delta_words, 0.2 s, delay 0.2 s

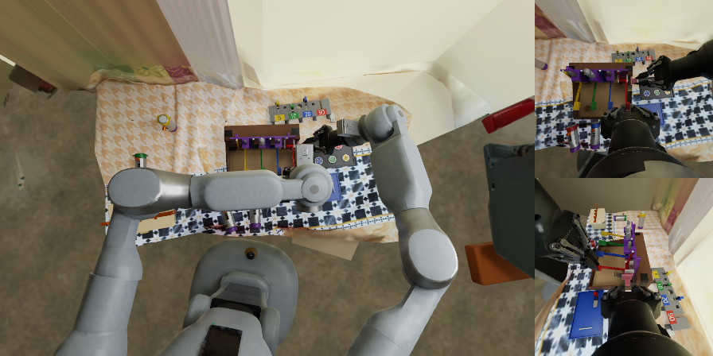R 120 975 210, -62 79 -2, -3 0 100, 16. L 89 932 126, 0 97 25, 100 0 3, 14. Camera 1082, 0 99 11, 100 0 0

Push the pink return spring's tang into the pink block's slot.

R left 8 tipaway 0 close 16 L right 0 tipaway 0 close 4
